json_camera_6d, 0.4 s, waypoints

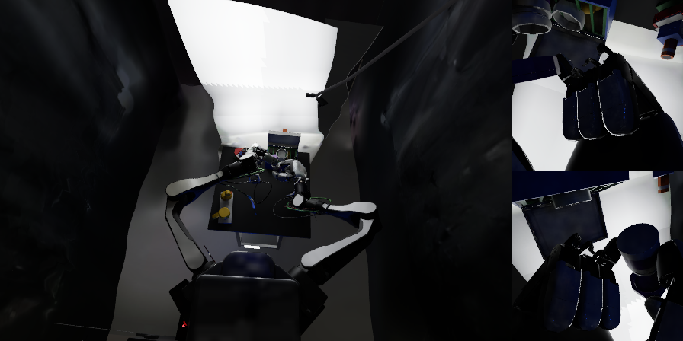R 103 -7 1314, -86 -44 26, -51 72 -47, 36, tips 40 103 68, 43 41 74, 23 74 5, 38 72 -9, 49 71 -26. L 77 -51 1272, 93 -13 35, -37 -42 83, 43, tips 33 -106 76, 34 -37 78, 17 -76 7, 31 -76 -4, 42 -80 -24. Camera 1272, 0 -51 -86
{"right": {"position": [0.103, -0.007, 1.314], "rotation": [-0.019, 0.542, 0.840, -0.509, 0.718, -0.474], "gripper": 0.036, "thumb": [0.040, 0.103, 0.068], "index": [0.043, 0.041, 0.074], "middle": [0.023, 0.074, 0.005], "ring": [0.038, 0.072, -0.009], "little": [0.049, 0.071, -0.026]}, "left": {"position": [0.077, -0.051, 1.272], "rotation": [-0.041, 0.898, 0.438, -0.369, -0.421, 0.829], "gripper": 0.043, "thumb": [0.033, -0.106, 0.076], "index": [0.034, -0.037, 0.078], "middle": [0.017, -0.076, 0.007], "ring": [0.031, -0.076, -0.004], "little": [0.042, -0.080, -0.024]}}

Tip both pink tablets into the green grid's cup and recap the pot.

{"right": {"position": [0.101, -0.009, 1.311], "rotation": [-0.021, 0.530, 0.848, -0.505, 0.726, -0.467], "gripper": 0.000, "thumb": [0.040, 0.103, 0.068], "index": [0.043, 0.041, 0.074], "middle": [0.023, 0.074, 0.005], "ring": [0.038, 0.072, -0.010], "little": [0.049, 0.071, -0.026]}, "left": {"position": [0.074, -0.057, 1.268], "rotation": [-0.027, 0.898, 0.439, -0.378, -0.416, 0.827], "gripper": 0.000, "thumb": [0.033, -0.106, 0.076], "index": [0.034, -0.037, 0.078], "middle": [0.017, -0.076, 0.007], "ring": [0.031, -0.076, -0.004], "little": [0.042, -0.080, -0.024]}}
